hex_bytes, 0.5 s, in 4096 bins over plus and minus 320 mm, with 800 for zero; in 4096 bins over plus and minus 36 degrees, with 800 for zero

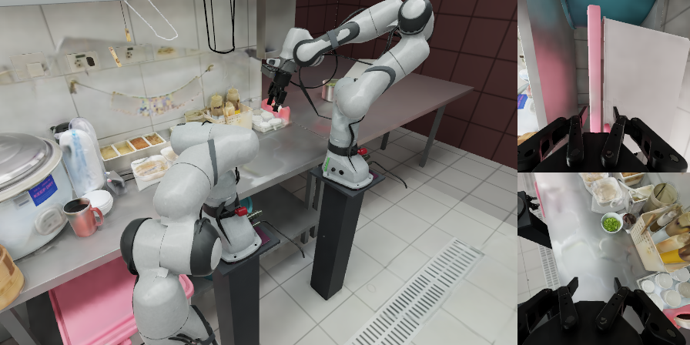R 61 541 1364, -32 94 -10, -31 0 95, 77. L -382 1014 564, -64 16 75, 11 99 -12, 56. Camera 1264, 0 55 83, 100 0 0

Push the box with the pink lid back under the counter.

8008008008008008002308028018048008008005E0
